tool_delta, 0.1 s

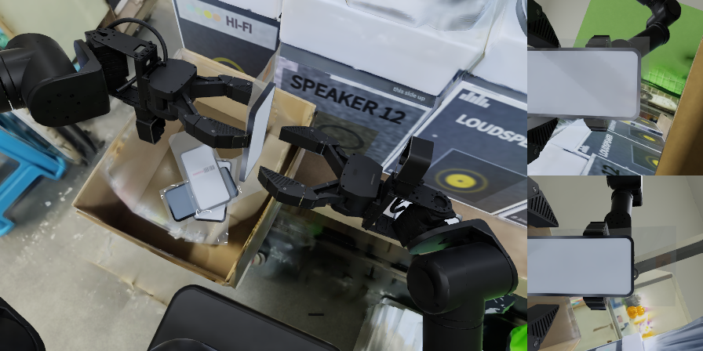R 7 530 233, -92 0 40, 37 34 86, 89. L -6 485 258, 92 0 -40, 37 35 86, 78. Camera 913, 0 94 34, 100 0 0

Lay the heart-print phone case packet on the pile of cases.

R498500508500500500501 L499500500500500500485
